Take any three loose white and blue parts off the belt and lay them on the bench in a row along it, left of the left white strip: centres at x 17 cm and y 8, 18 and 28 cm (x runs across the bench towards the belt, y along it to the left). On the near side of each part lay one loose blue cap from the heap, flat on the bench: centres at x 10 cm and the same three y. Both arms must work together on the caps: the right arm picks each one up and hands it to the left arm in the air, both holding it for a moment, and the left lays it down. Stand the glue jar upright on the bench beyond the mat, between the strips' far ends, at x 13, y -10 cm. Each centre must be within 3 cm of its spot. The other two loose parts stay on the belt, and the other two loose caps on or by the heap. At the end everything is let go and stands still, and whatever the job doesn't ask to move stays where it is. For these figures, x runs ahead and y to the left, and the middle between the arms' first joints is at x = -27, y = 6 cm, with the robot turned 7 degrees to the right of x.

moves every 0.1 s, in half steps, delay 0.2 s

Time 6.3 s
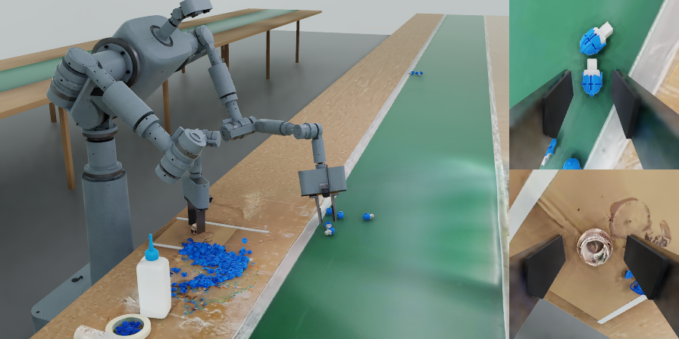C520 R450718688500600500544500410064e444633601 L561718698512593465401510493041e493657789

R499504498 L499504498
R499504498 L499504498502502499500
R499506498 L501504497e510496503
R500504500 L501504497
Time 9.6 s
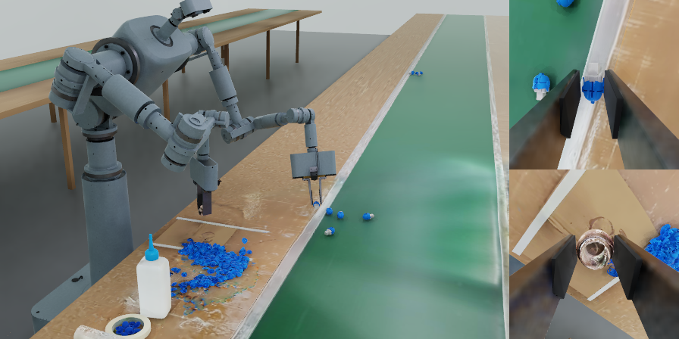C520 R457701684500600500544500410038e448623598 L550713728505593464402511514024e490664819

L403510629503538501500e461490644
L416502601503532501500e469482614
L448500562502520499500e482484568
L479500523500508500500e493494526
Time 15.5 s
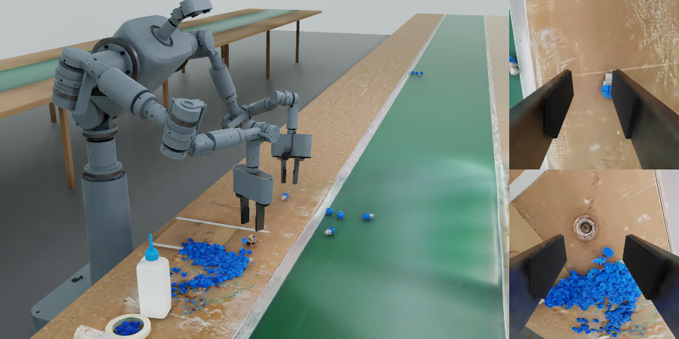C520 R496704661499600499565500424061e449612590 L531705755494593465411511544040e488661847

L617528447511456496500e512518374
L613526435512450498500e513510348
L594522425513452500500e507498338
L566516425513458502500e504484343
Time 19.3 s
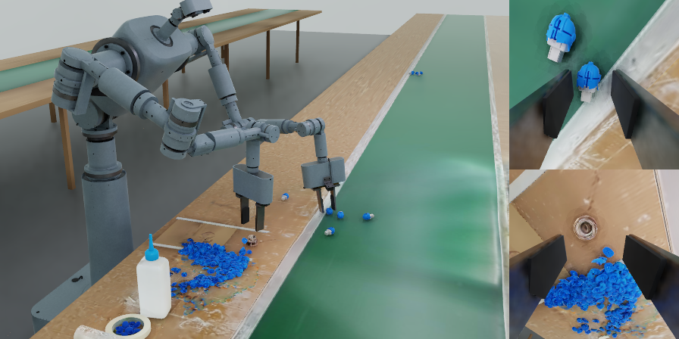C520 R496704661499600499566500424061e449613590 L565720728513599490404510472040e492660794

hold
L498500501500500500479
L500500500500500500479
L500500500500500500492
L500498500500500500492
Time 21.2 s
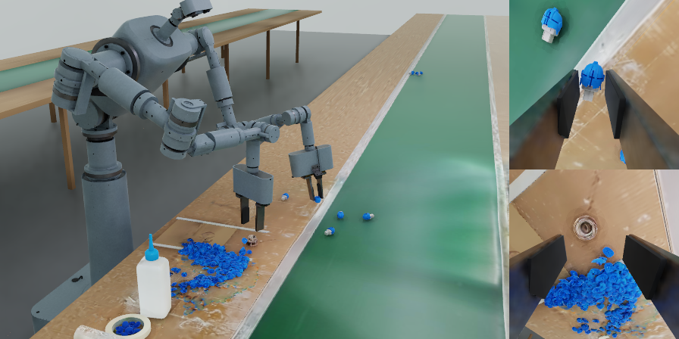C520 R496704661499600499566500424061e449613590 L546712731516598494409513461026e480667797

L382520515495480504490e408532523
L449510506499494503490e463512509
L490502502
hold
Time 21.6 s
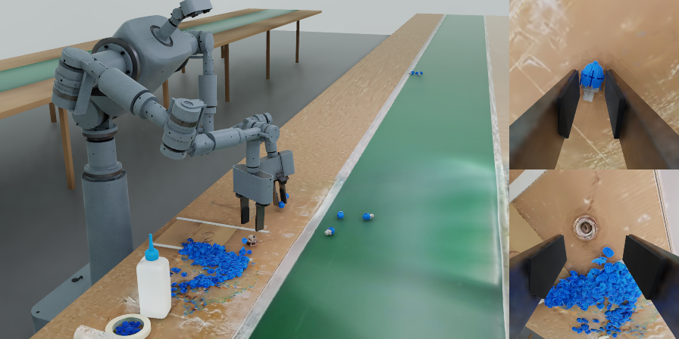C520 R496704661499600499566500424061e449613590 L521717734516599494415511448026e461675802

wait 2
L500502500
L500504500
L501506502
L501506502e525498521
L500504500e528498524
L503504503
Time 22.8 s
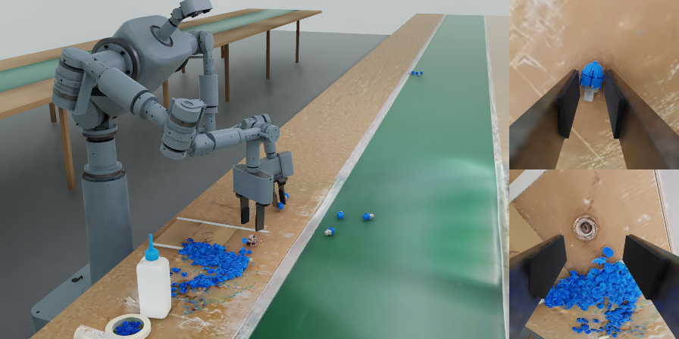C520 R496704661499600499566500424061e449613590 L521718734516598494415511448026e464675805

L501504502
L501504502
hold
hold
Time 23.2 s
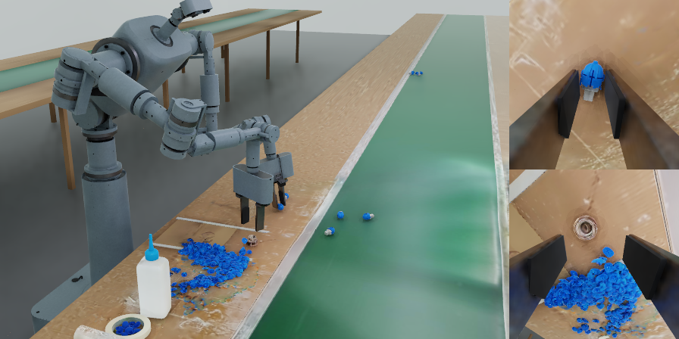C520 R496704661499600499566500424061e449613590 L521719734516598494415511448026e466675807

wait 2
L499502498500500500515
L500500500500500500515
L500500500500500500505
hold
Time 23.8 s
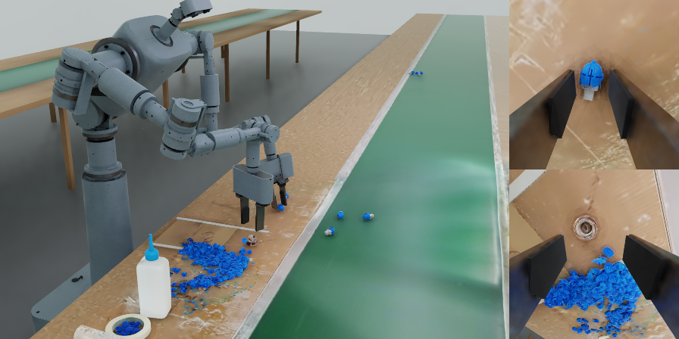C520 R496704661499600499566500424061e449613590 L521719734516598494415511448041e466675807

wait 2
L500470500
L500440500
L519434489
L537440478
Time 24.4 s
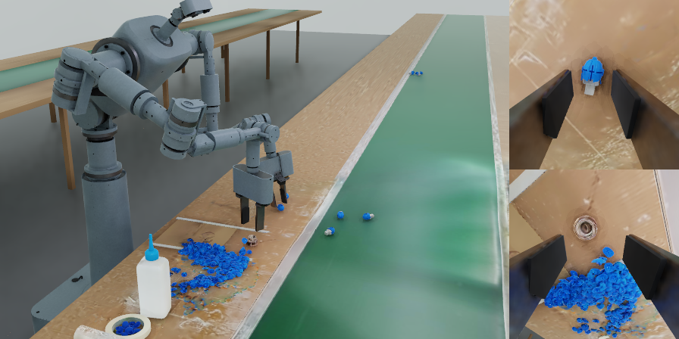C520 R496704661499600499566500424061e449613590 L521713735516599494415511448040e468674806

L525466487e536484482
L509490495e517494500
hold
hold
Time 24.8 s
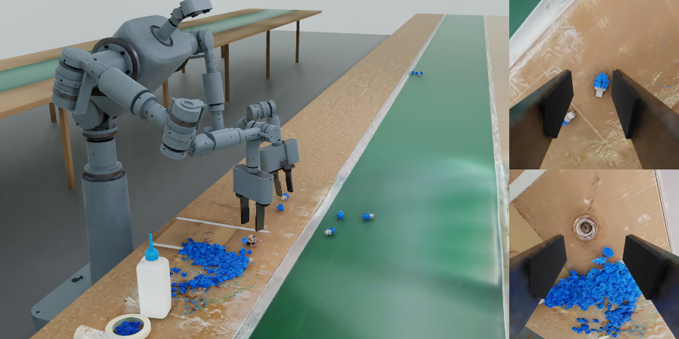C520 R496704661499600499566500424061e449613590 L526705731516598493415510448040e474671801

hold
L504502499e502498499
L517504494500508500500e508496497
L533506490499516498500e513494495
L548508487499520496500e518492496
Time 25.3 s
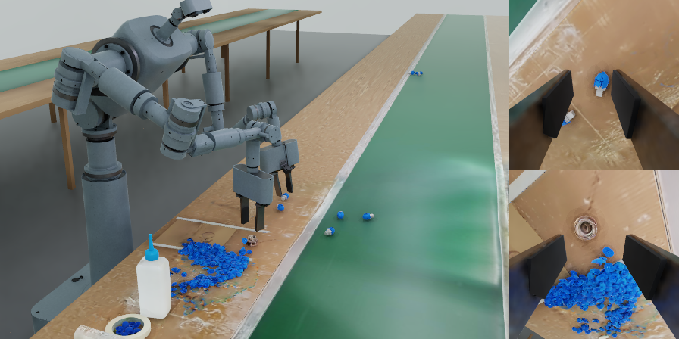C520 R496704661499600499566500424061e449613590 L527706732516599494414511450040e475671801

L558510483499524496500e523488494
L568510482498528494500e527486492
L577510483498530494500e529484492
L582510485498532494500e531482491
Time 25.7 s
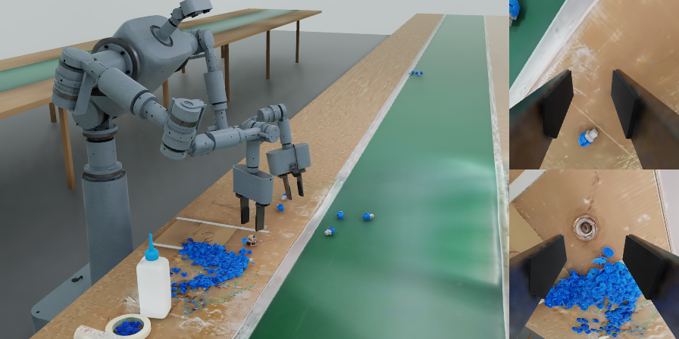C520 R496704661499600499566500424061e449613590 L539708728518598489406513468040e479669800

L583510487497532492500e529482492
L582506485495532491500e529482492
L576504487495530491500e527482492
L569502492497526491500e525484493
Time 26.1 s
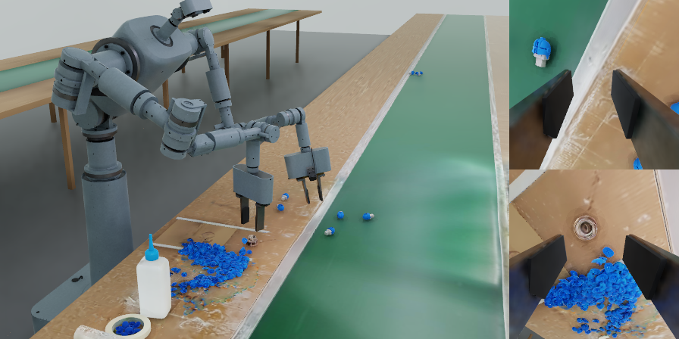C520 R496704661499600499566500424061e449613590 L555711725519597483402517489040e484666798

L561502493497522491500e521484494
L551500494495518493500e517486494
L539500496496514495500e513490495
L523500498499508496500e509494497
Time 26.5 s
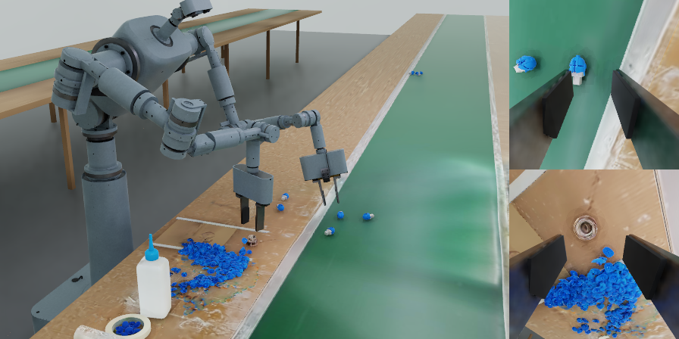C520 R496704661499600499566500424061e449613590 L569711723521595476403524508040e489662797

L506498500e504498499
hold
hold
hold
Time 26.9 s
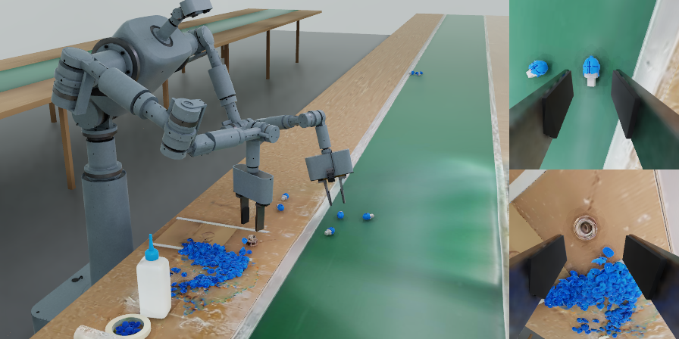C520 R496704661499600499566500424061e449613590 L573712723522594474404526513040e491661796

hold
L502506495504498501500
L502510489508498499500
L502508487508498499500
L502508489508498499500
L502506489508500499500
L500506489506500500500
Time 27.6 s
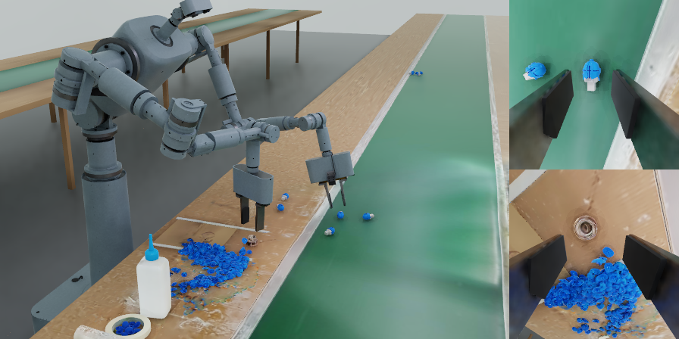C520 R496704661499600499566500424061e449613590 L573713721522595479404525513040e492659793

L500504494e511492500
L501506497e511496507
L504508499
L502508499
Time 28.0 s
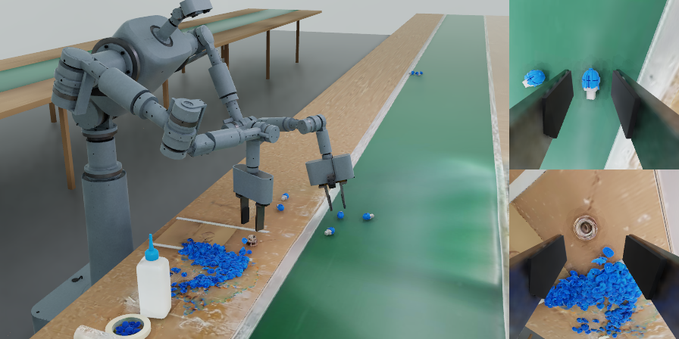C520 R496704661499600499566500424061e449613590 L573714718522596482404525514040e493658791

L502506499
L502506499
L502506499
L502504499
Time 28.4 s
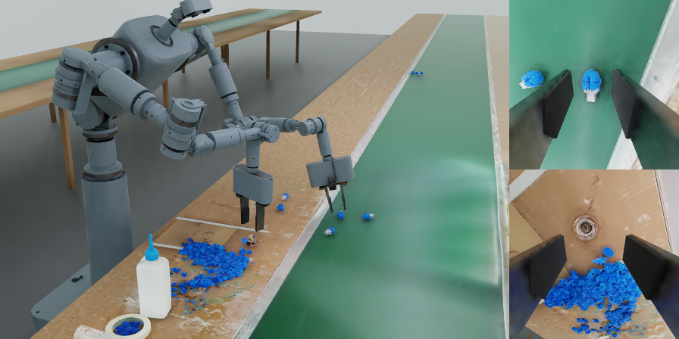C520 R496704661499600499566500424061e449613590 L573716718522596482404525514040e494657791

L502504499
L502504499
L502504499
L499504498
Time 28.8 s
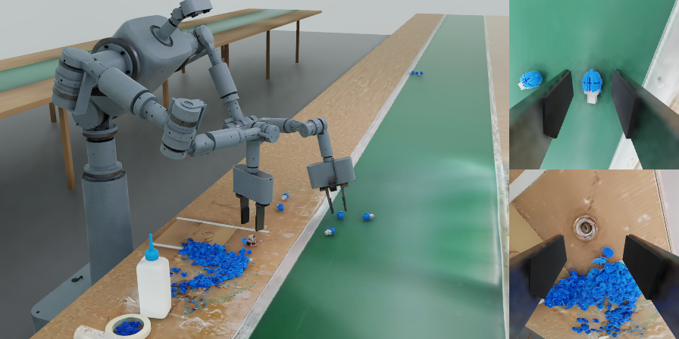C520 R496704661499600499566500424061e449613590 L574717717522596482404525514040e494657791

L500506500
L502506499
L502504499
L500504500
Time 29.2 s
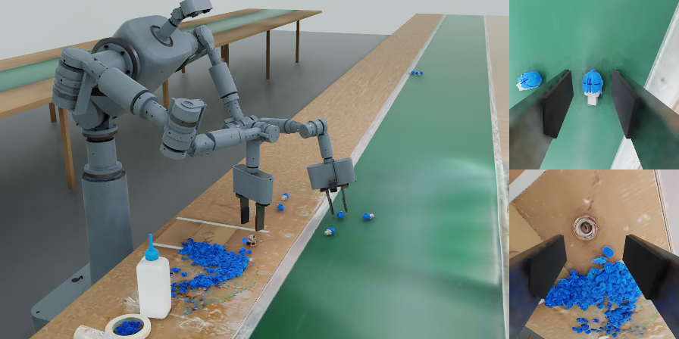C520 R496704661499600499566500424061e449613590 L574718717523596482404525514040e494657791

L502504499
L502504499
hold
hold
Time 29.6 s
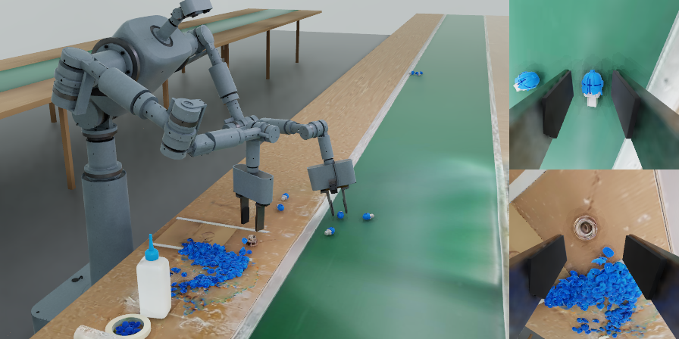C520 R496704661499600499566500424061e449613590 L575719717523596482404525514040e494657791

hold
hold
L500500500502500499478
L500500500502500499478
L497500499500500500493
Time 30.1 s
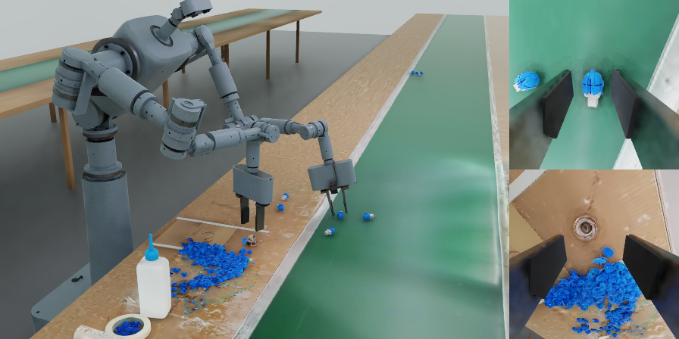C520 R496704661499600499566500424061e449613590 L575719718523596483404525514025e495657791

L500500500500500500494
L500500500500500500494
L500500500500500500495
L500476500500500500505
L500450500
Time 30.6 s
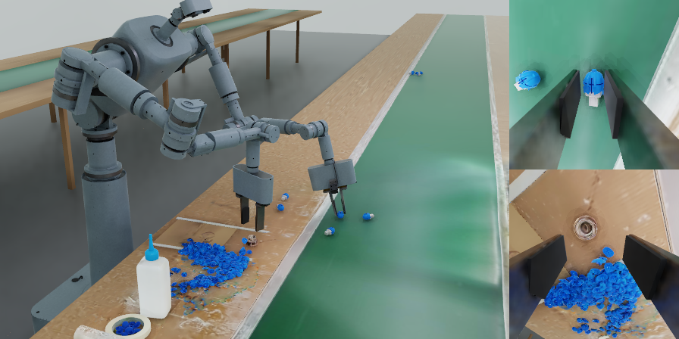C520 R496704661499600499566500424061e449613590 L575719718523596483404525514024e495657791

L482442496
L463442492
L476466492
L494492496
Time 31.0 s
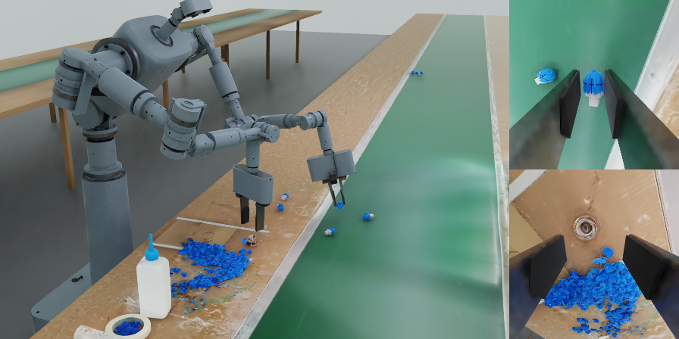C520 R496704661499600499566500424061e449613590 L571707717523596483404526514024e495656790

hold
hold
L480508497502500499500e488510502
L424526490506500498500e459532511
L358542478e427554520
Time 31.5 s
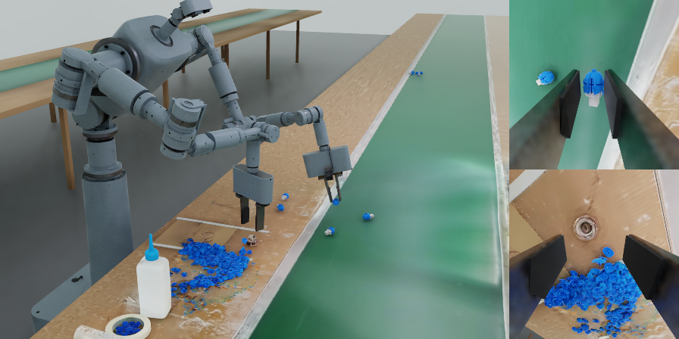C520 R496704661499600499566500424061e449613590 L570706717524596483404526514024e491659791

L307544466e403564525
L288536467498502501500e393560527
L308524475494502502500e403548525
L371512485495502504500e434528518
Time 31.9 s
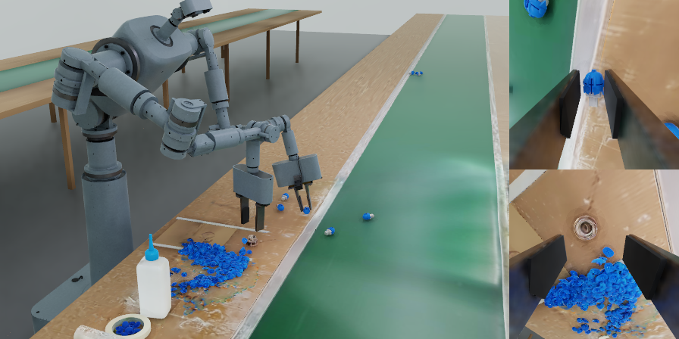C520 R496704661499600499566500424061e449613590 L533714710525596485405527513024e477668794

L445506495e474510505
L489502498
hold
hold
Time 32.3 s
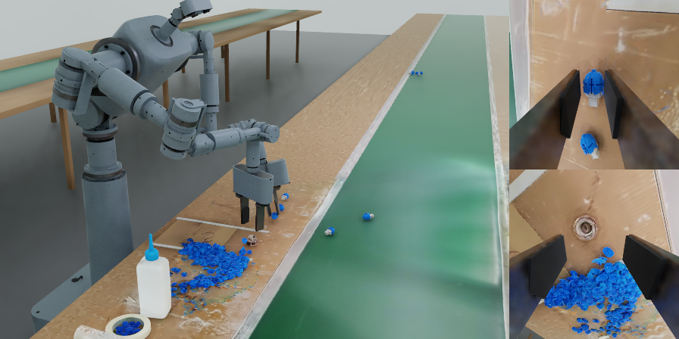C520 R496704661499600499566500424061e449613590 L516715708523596482404526514024e466673797

hold
R497500499500502500500e499500496
R493502494501512502500e495500491
R487504488501522504500e491500486
R480506480501532504500e486502480
R476506475500542506500e483502476
R473508472501548508500e480502475
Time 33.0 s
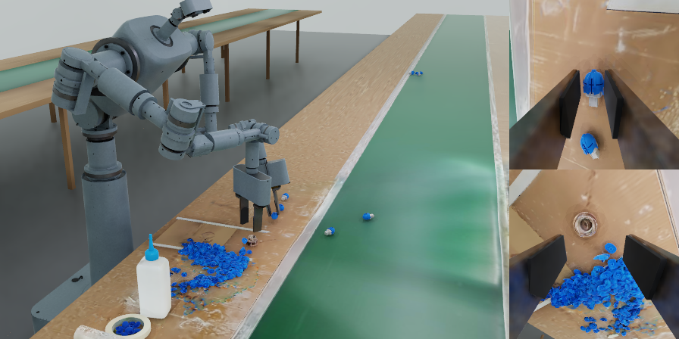C520 R494704659498600501553502415061e447613588 L516715708523596482404526514024e466673797

R471508472501552508500e477502472
R466508470500556511500e476502470
R465508468500556511500e474500471
R466508470497554510500e474500471
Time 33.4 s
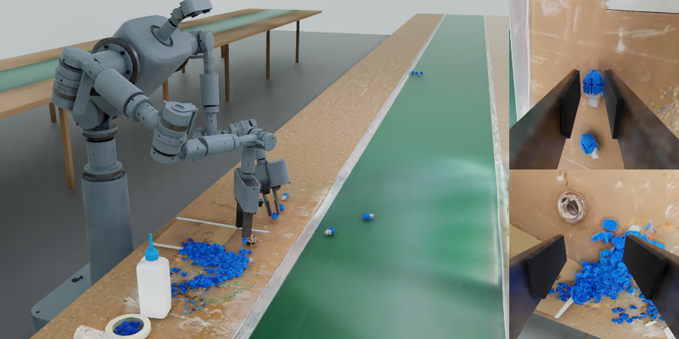C520 R487706654492600503516505401061e443613582 L516715708523596482404526514024e466673797

R466506472497554510500e476500475
R468504476497550510500e476500475
R473504478497542510500e480500480
R477504483499534509500e483500483
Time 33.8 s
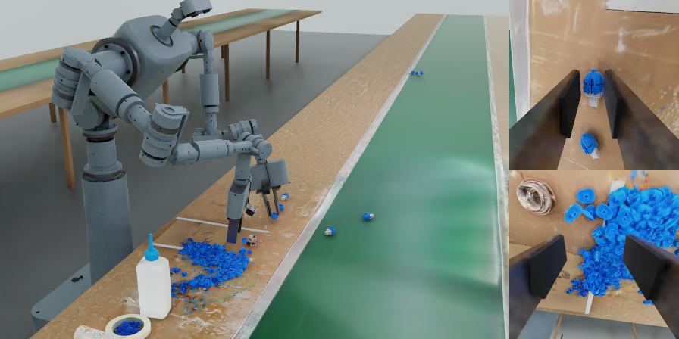C520 R480707648486599506474503403061e438613577 L516715708523596482404526514024e466673797

R483502487498526505500e487500488
R490500491497516503500e493500492
R497500497e497500497
hold
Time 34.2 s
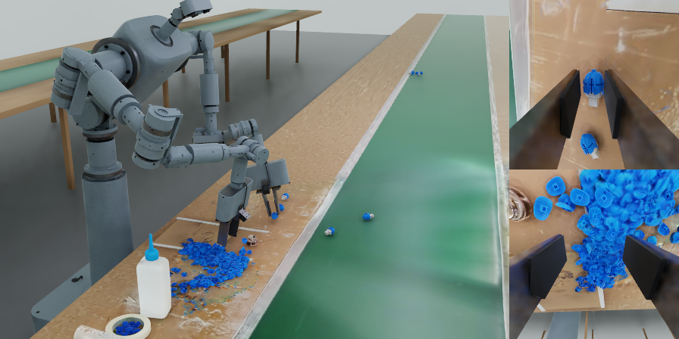C520 R476708645483598508456500410061e435613574 L516715708523596482404526514024e466673797

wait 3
R497502499500506500500e493502494
R490508495500520500500e482506485
R480512492500536500500e468508476
R474514488500546500500e459508470
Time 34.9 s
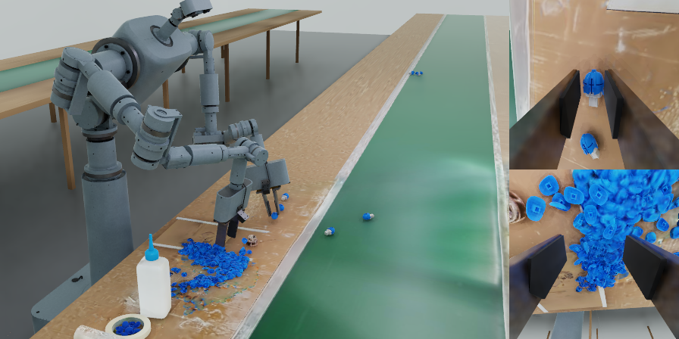C520 R475708645483598509449499414061e432614572 L516715708523596482404526514024e466673797

R474514488500546500500e457508471
R477512489500540500500e461506476
R483508494500524500500e475504484
R492502496500508500500e489502493
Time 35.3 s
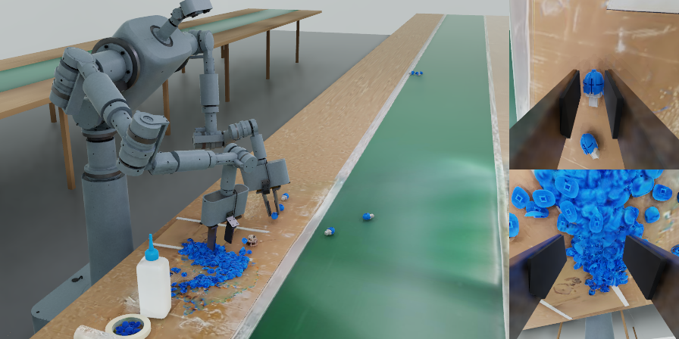C520 R471711643487598513426499433061e426615568 L516715708523596482404526514024e466673797

hold
hold
hold
hold
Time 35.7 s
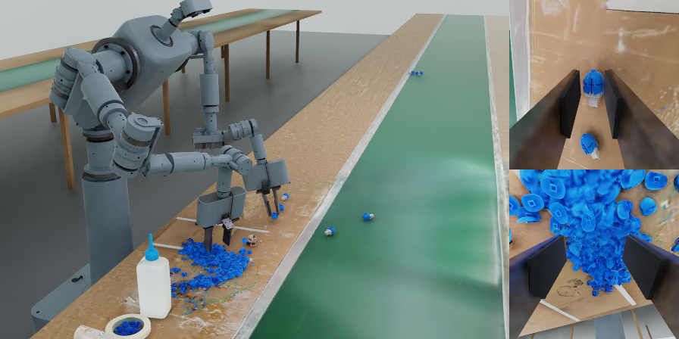C520 R469711643488598514421499438061e423616566 L516715708523596482404526514024e466673797

R500504500500500500463 L501502502
R503508501500500500463 L501504502
R503508501500502500480 L501504502
R501506502500502500495 L500504500
R501504502 L500504500e517498511
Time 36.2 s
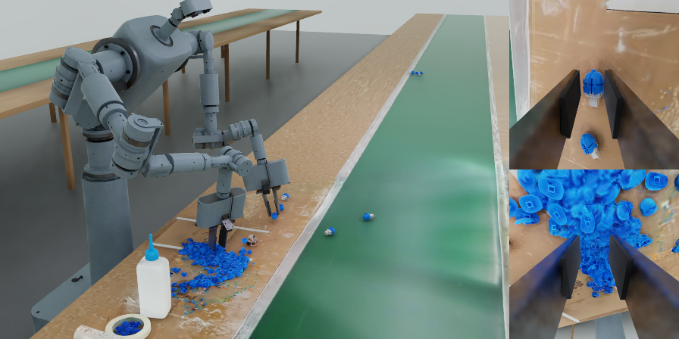C520 R469713642488598514421499439029e423616566 L516715708523596482404526514024e467673797

R503504501 L501504502e519498512
R501506502 L503504501
R501504502 L501504502
R501504502
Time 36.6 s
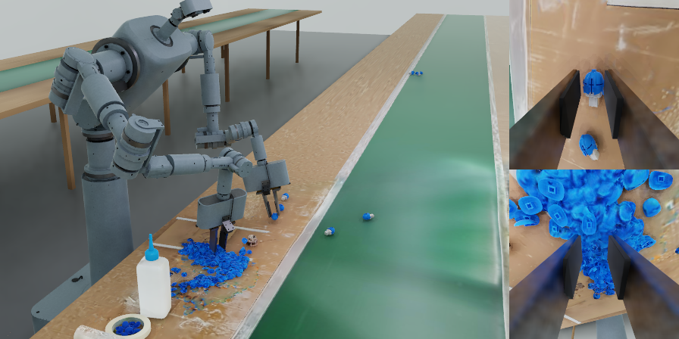C520 R470713643488598514421499439027e424617567 L516716708523596482404526514024e468673798

R501504502 L500502500
R501504502 L500504500
R500506500 L501504502
R500506500 L501504502
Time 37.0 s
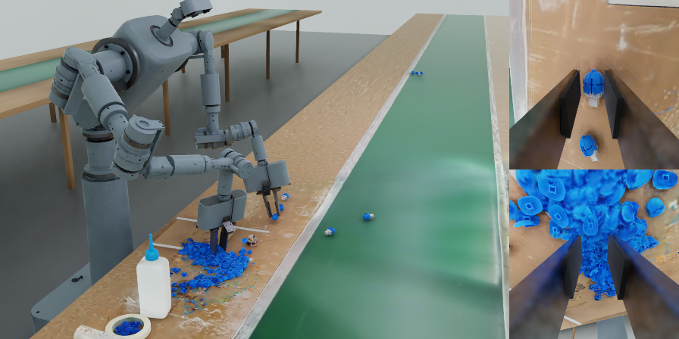C520 R470714643488598514420499439027e424617567 L516717708523596482404526514024e468673798

R503504501 L500504500
R503504501 L500504500
hold
hold
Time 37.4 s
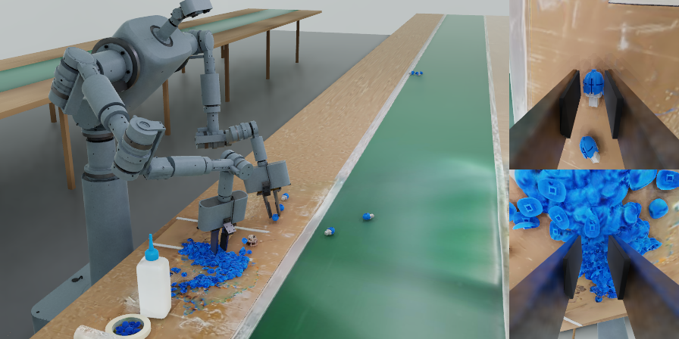C520 R471715643488598514420500440027e424618568 L516717708523596482404526514024e468673799

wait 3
R500502500
R500504500
R500506500
R501506502
R503504501
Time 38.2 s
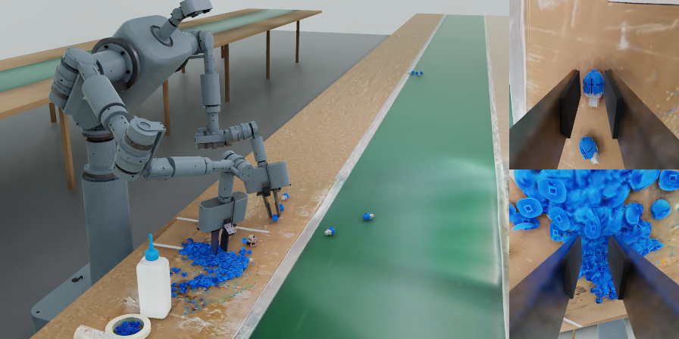C520 R471716643489598514420500439027e424618568 L516717709523596482404526514024e468673799

R502504499
R500506500
hold
R500502500
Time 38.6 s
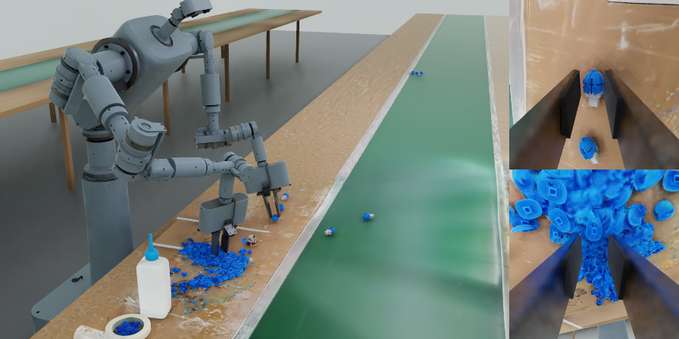C520 R471717643489598514420500439027e424618568 L516717709523596482404526514024e468673799

R500504500
R500506500
R500506500
R500504500
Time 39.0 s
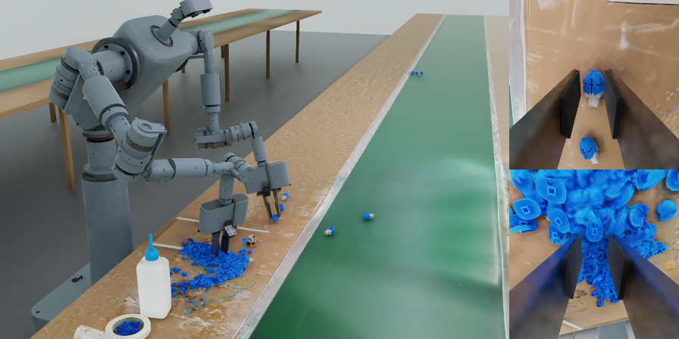C520 R471718643489598514420500439027e424619568 L516717709523596482404526514024e468673799

R500504500
R500506500
R500506500
hold
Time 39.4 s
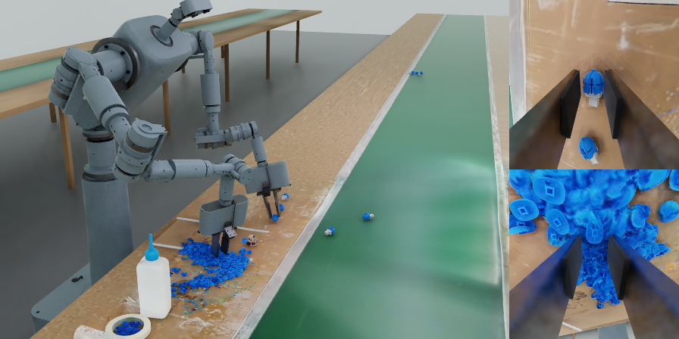C520 R471719643489598514420500439027e424619569 L516717709523596482404526514024e468673799

hold
hold
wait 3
R500500500500500500485 L500500500500500500516
R500500500500500500485 L500500500500500500516
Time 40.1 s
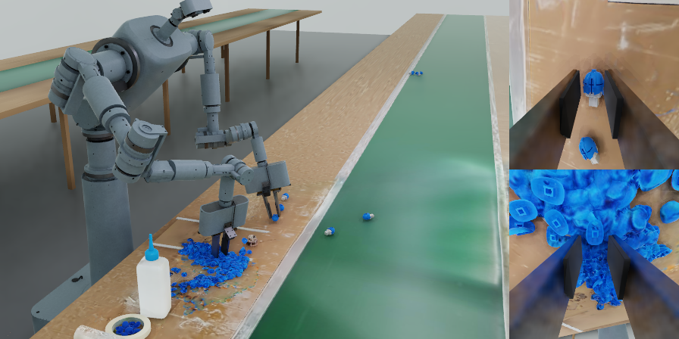C520 R471719643489598514420500440026e424620569 L516718709523596482404526514024e468673799

R500500500500500500494 L500500500500500500505
hold
hold
hold
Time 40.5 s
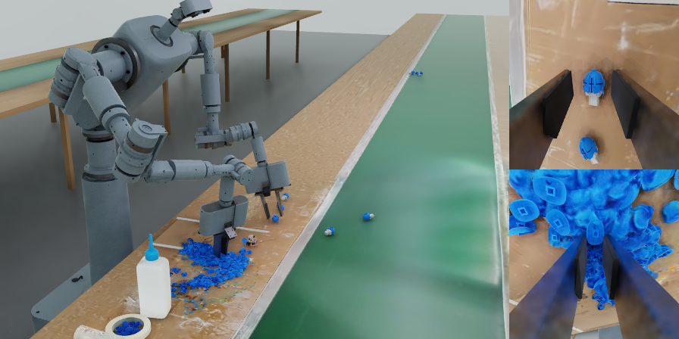C520 R471719644489598515420500440016e424619569 L516718709523596482404526514040e469673798

R500474500500500500506 L502470499
R500450500 L502440499
R511442517 L486434486
R521442535 L469440473
R515466524 L480466480
R505490509 L495490493
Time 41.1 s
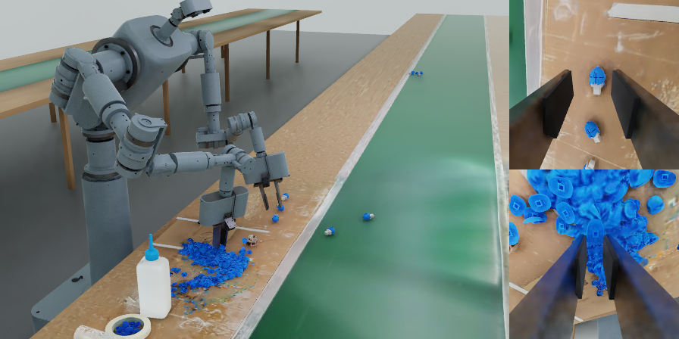C520 R472708647488598514420499439016e426616568 L513706707523596483404525514040e469672795

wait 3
Le500500500
L500500500499496503500e501500497
L500502500498490505500e501498497
L500502500498486505500e503498497
